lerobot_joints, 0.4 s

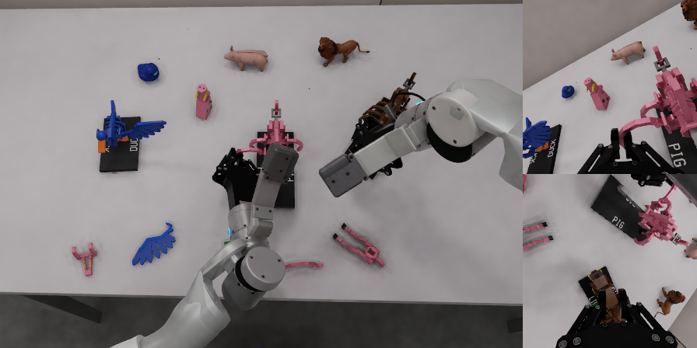R joints 108 48 -116 -99 16 7 53, 488 -165 176, 25 27 -93, 77 53 36, 15. L joints -19 13 49 -95 -25 40 58, 537 39 87, 93 13 -33, -3 -90 -44, 6. Camera 156 -5 848, 41 0 -91, -3 -100 -1
{"right_j1.pos": 107.6, "right_j2.pos": 48.5, "right_j3.pos": -115.8, "right_j4.pos": -99.4, "right_j5.pos": 15.7, "right_j6.pos": 7.4, "right_j7.pos": 52.8, "right_grip.pos": 21, "left_j1.pos": -19.0, "left_j2.pos": 13.3, "left_j3.pos": 49.1, "left_j4.pos": -94.8, "left_j5.pos": -25.1, "left_j6.pos": 40.4, "left_j7.pos": 57.7, "left_grip.pos": 8}

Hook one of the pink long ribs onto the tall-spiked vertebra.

{"right_j1.pos": 107.6, "right_j2.pos": 48.5, "right_j3.pos": -115.8, "right_j4.pos": -99.4, "right_j5.pos": 15.7, "right_j6.pos": 7.4, "right_j7.pos": 52.8, "right_grip.pos": 20, "left_j1.pos": -14.9, "left_j2.pos": 13.3, "left_j3.pos": 44.6, "left_j4.pos": -95.6, "left_j5.pos": -28.3, "left_j6.pos": 30.6, "left_j7.pos": 53.1, "left_grip.pos": 0}
